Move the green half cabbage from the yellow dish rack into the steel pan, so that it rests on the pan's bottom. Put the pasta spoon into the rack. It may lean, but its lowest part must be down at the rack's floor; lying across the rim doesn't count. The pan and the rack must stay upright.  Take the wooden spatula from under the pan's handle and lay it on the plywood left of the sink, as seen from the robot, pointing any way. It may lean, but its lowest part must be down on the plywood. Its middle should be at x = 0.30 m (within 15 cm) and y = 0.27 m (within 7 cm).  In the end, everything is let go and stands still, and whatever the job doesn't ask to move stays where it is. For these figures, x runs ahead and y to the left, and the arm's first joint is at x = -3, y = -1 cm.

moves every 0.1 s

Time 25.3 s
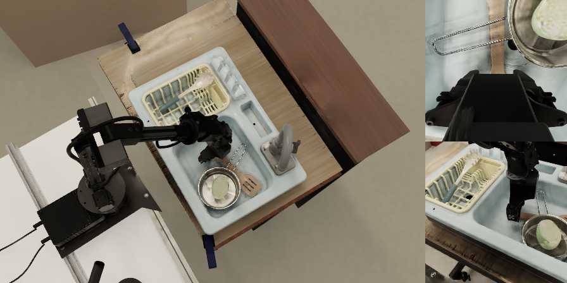C572 R504750323502600502571497570041

R498509502
R497509503
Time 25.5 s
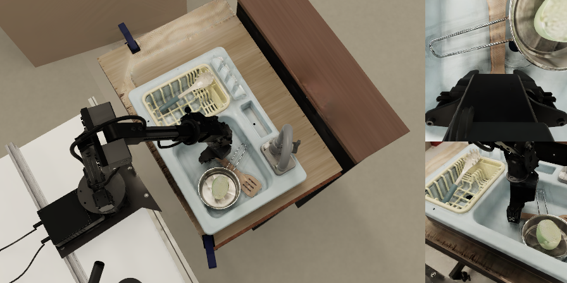C572 R504751323502600502571497570041

R497505502500499500460
R497503502500498500460
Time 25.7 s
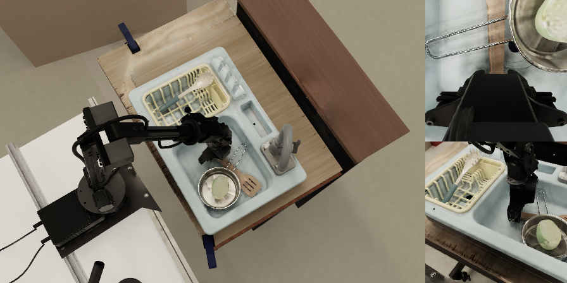C572 R504752323501600502571498570026

R498502503500498500473
R498501502500499500477
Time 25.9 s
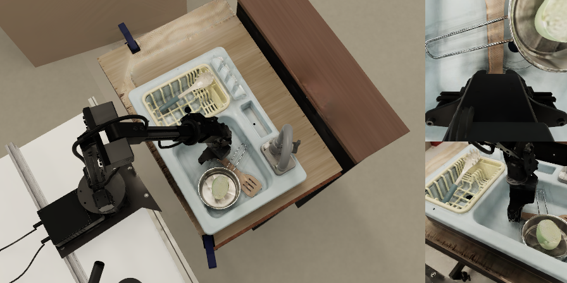C572 R504752323501600502571498570024

R498501503500499500477
R499501503500499500477
R498501502
R499501502
R499501501
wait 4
R493494501502493502490
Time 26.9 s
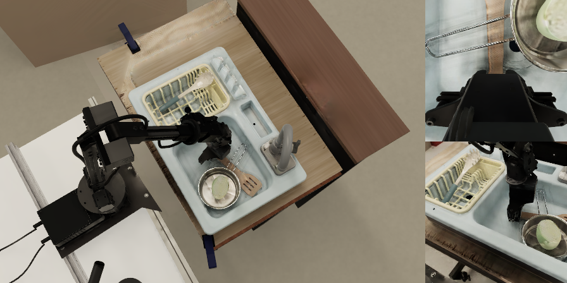C572 R503752323502600502570497572024

R486489501503486505490
R483486501504483506490
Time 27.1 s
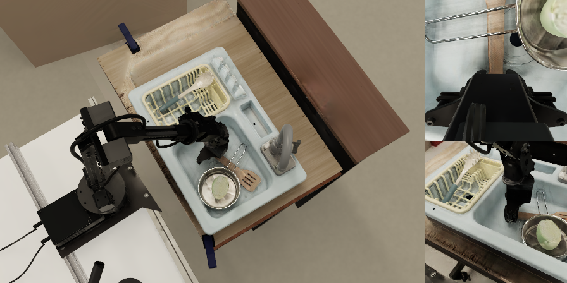C572 R501752324499600503564498577024

R482487499504483506490
R485487497504483505490
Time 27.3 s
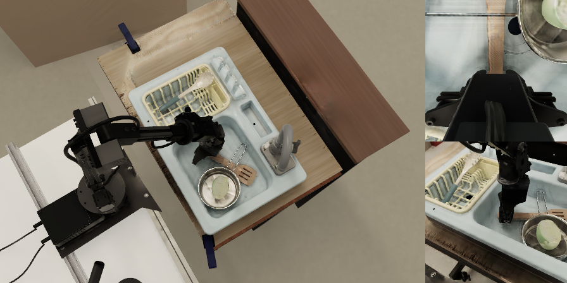C572 R497750324493600505553500585024

R486487495504483505490
R487486493503483506490
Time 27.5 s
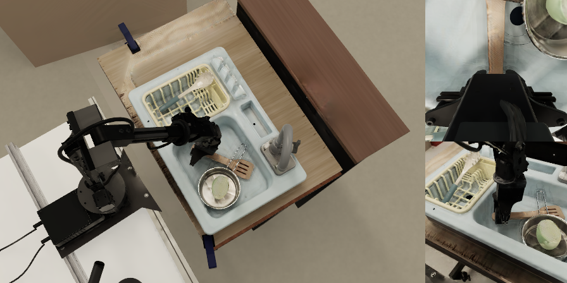C572 R493749324488599506540500592024

R488487491502484506490
R492485492503484506490
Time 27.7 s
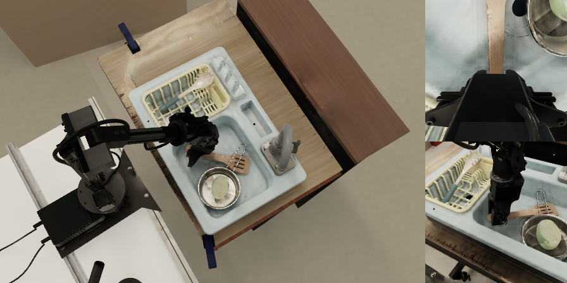C572 R490747323482598504526501597024

R494483493503484507490
R497485496502485507490
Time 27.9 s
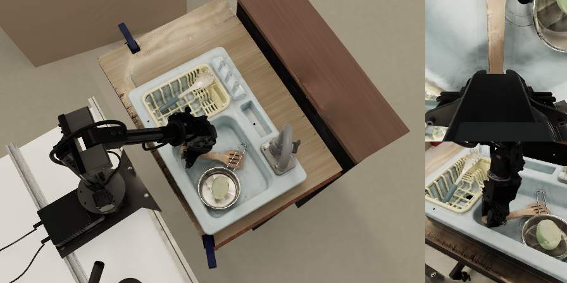C572 R486744321473596501509501600024

R497488497501486508490
R498487500501485508490
